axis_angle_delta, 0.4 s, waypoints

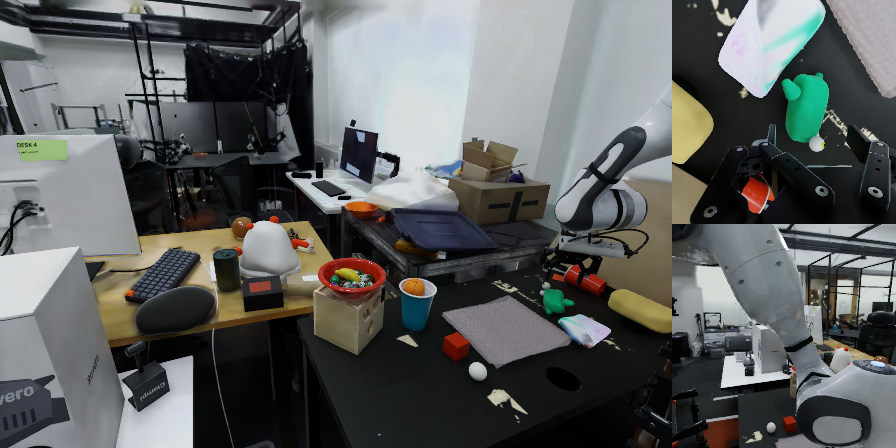R 456 -474 105, 5 -9 -99, 88 47 0, 78. Camera 239 595 597, 72 -60 -35, -64 -77 0

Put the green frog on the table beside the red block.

position: 2.1 -2.0 -5.8; rotation: -0.95 -0.31 -0.05 1.8; gripper: 7.8
